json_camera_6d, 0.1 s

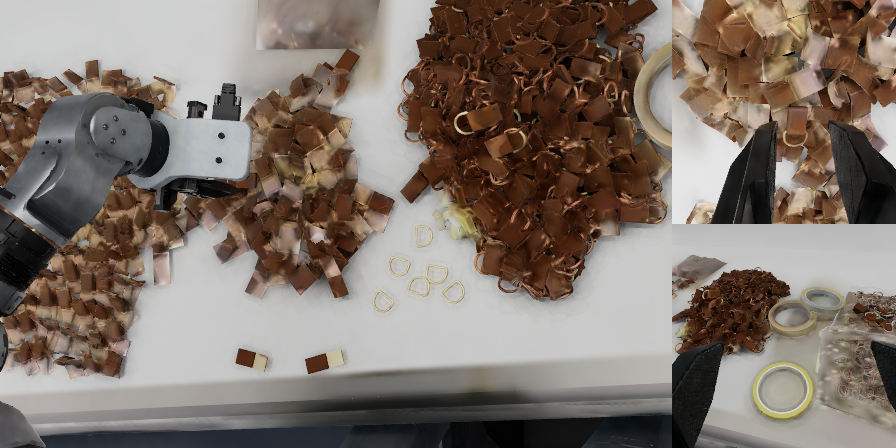R 281 81 433, -14 -84 53, 89 -34 -30, 82. L -96 -48 762, 53 13 84, -8 99 -10, 27. Camera 707, -42 -17 -89
{"right": {"position": [0.281, 0.081, 0.433], "rotation": [-0.427, -0.434, -0.793, 0.894, -0.338, -0.296], "gripper": 0.082}, "left": {"position": [-0.096, -0.048, 0.762], "rotation": [0.842, 0.013, -0.540, -0.080, 0.992, -0.102], "gripper": 0.027}}

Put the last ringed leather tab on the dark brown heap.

{"right": {"position": [0.281, 0.081, 0.433], "rotation": [-0.427, -0.434, -0.793, 0.893, -0.338, -0.296], "gripper": 0.082}, "left": {"position": [-0.112, -0.049, 0.767], "rotation": [0.858, 0.043, -0.512, -0.078, 0.996, -0.046], "gripper": 0.028}}
